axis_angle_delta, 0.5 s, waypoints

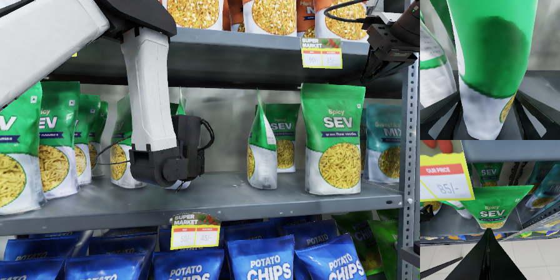R 204 -323 274, 84 -4 -55, -4 -100 1, 0. L 415 64 83, 100 7 -5, 7 -100 -3, 74. Camera -150 64 156, 99 -16 -3, -16 -99 0

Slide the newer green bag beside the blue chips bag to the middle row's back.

right position: 0.0 0.0 0.0; rotation: 0.13 -0.74 0.66 0.1
left position: 6.9 -10.6 0.0; rotation: -0.05 -0.06 -1.00 32.9; gripper: 6.9
